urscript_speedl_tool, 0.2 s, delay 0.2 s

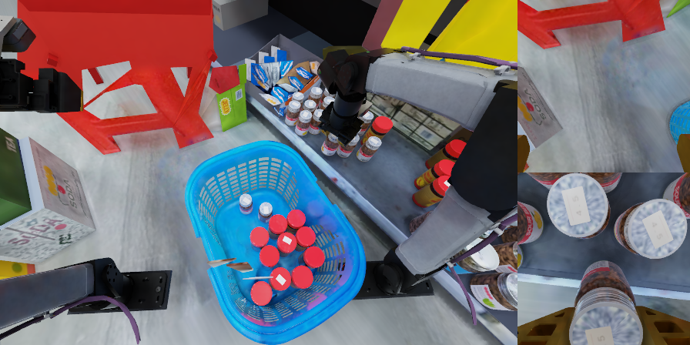R 229 470 387, 18 97 17, 72 -1 -70, 35. L -355 259 275, -2 88 47, 100 1 3, 93. Camera 694, 2 87 49, 100 -2 0

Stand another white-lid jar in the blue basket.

speedl(in_tool([-0.064, 0.066, -0.134, -0.17, -0.09, -0.13]), a=5) # right
rq_move(255) # right
speedl(in_tool([0.000, 0.000, 0.000, 0.00, 0.00, 0.00]), a=5) # left
rq_move(0) # left
